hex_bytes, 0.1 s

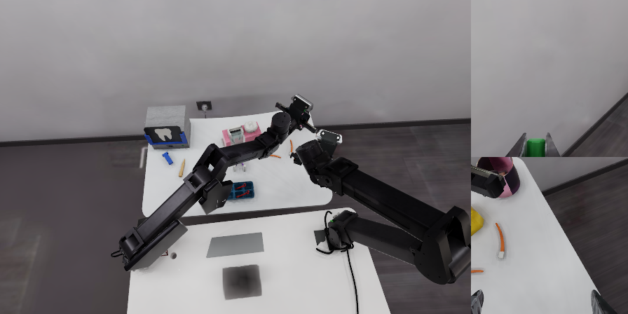R 259 761 392, 24 70 67, 93 1 -35, 76. L 249 747 598, 66 1 75, 75 7 -66, 12. Camera 931, -1 89 46, 100 2 0

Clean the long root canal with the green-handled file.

7FD8047FF8008008001DE7EB8017FC8007F6809FFF
